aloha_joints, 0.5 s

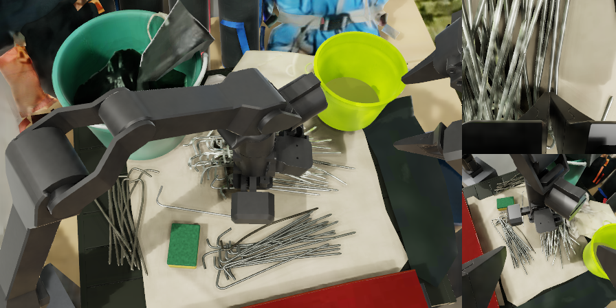R joints -1 63 74 -59 -4 -4, 123 -130 283, 25 62 -75, 93 -38 0, 86. L joints -1 121 87 -54 0 36, 177 32 17, 1 -3 -100, -99 17 -1, 0. Camera -149 113 768, 45 -6 -89, -14 -99 0
[-0.022, 2.118, 1.519, -0.942, 0.003, 0.625, 0.00, -0.021, 1.099, 1.294, -1.038, -0.068, -0.072, 1.00]

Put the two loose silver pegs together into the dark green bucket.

[-0.043, 2.108, 1.496, -0.943, -0.006, 0.605, 0.00, -0.021, 1.099, 1.294, -1.038, -0.068, -0.072, 1.00]
